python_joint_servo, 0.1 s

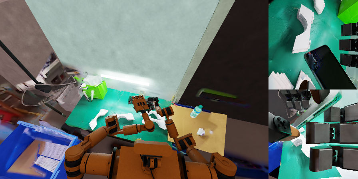R joints 143 -103 -111 -70 -9 81 95, 594 16 208, -18 98 -4, 9 6 99, 0, tips -139 -62 120, -124 -83 110, -69 -79 92, -51 -106 80. L joints -143 -115 -17 68 48 -104 119, 532 51 215, -15 7 -99, 35 94 1, 83, tips -131 51 136, -176 145 125, -150 172 125, -124 197 113. Camera -74 73 1258, 63 4 -78, 8 -100 1
right.servo_j([2.489, -1.794, -1.936, -1.224, -0.152, 1.413, 1.656])
right.gripper.move(0.000)
right.move_thumb(-0.139, -0.062, 0.120)
right.move_index(-0.124, -0.083, 0.110)
right.move_middle(-0.069, -0.079, 0.092)
right.move_ring(-0.051, -0.106, 0.080)
left.servo_j([-2.496, -2.000, -0.302, 1.181, 0.838, -1.811, 2.076])
left.gripper.move(0.083)
left.move_thumb(-0.131, 0.051, 0.136)
left.move_index(-0.176, 0.145, 0.125)
left.move_middle(-0.150, 0.172, 0.125)
left.move_ring(-0.124, 0.197, 0.113)

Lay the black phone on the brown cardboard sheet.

right.servo_j([2.491, -1.795, -1.931, -1.228, -0.148, 1.413, 1.657])
right.move_thumb(-0.140, -0.062, 0.119)
right.move_ring(-0.051, -0.106, 0.081)
left.servo_j([-2.497, -2.000, -0.295, 1.178, 0.832, -1.809, 2.070])
left.gripper.move(0.082)
left.move_middle(-0.150, 0.172, 0.124)
left.move_ring(-0.124, 0.197, 0.112)
